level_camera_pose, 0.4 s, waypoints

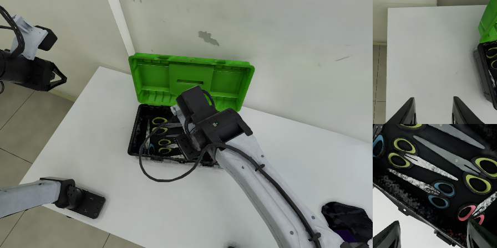R 19 543 191, -16 96 24, 85 1 53, 60. L -332 400 315, 14 87 48, 95 2 -32, 32. Camera 718, 0 91 42, 100 0 0
R505636298484596524585501553060 L417600329514587548595502468032

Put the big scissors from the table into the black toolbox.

R505625297489591541598502521060 L417600329515587548595502468031
